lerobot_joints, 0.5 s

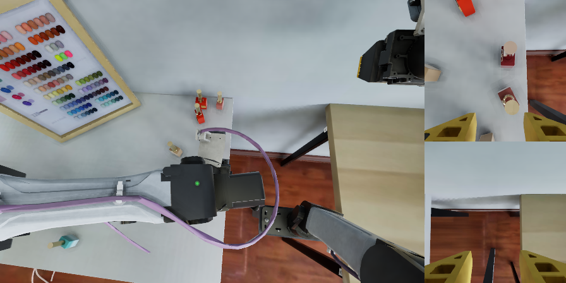R joints -13 78 99 -83 -7 -12, 281 -274 311, 48 1 -88, 1 -100 -1, 34. L joints -79 78 55 -62 -31 -77, 127 20 123, 52 3 -85, 0 -100 -3, 34. Camera 29 -21 606, 31 9 -95, 10 -99 -6
{"right_j1.pos": -12.7, "right_j2.pos": 77.7, "right_j3.pos": 98.7, "right_j4.pos": -82.8, "right_j5.pos": -6.9, "right_j6.pos": -11.8, "right_grip.pos": 36, "left_j1.pos": -78.7, "left_j2.pos": 77.6, "left_j3.pos": 54.7, "left_j4.pos": -62.1, "left_j5.pos": -30.9, "left_j6.pos": -77.1, "left_grip.pos": 36}

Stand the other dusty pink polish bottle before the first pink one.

{"right_j1.pos": -12.7, "right_j2.pos": 77.7, "right_j3.pos": 98.7, "right_j4.pos": -82.8, "right_j5.pos": -6.9, "right_j6.pos": -11.8, "right_grip.pos": 37, "left_j1.pos": -80.8, "left_j2.pos": 78.3, "left_j3.pos": 57.2, "left_j4.pos": -64.0, "left_j5.pos": -29.3, "left_j6.pos": -80.1, "left_grip.pos": 37}
